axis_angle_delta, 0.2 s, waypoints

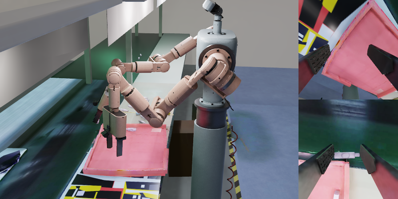R 647 -37 63, 45 6 -89, 14 -99 0, 55. L 431 415 120, 3 2 -100, 66 -75 1, 82. Camera 85 1766 860, 13 -93 -34, -99 -14 0

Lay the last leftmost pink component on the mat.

right position: 0.0 0.0 0.0; rotation: 0.10 0.38 -0.92 0.1; gripper: 5.0
left position: 0.1 0.2 0.1
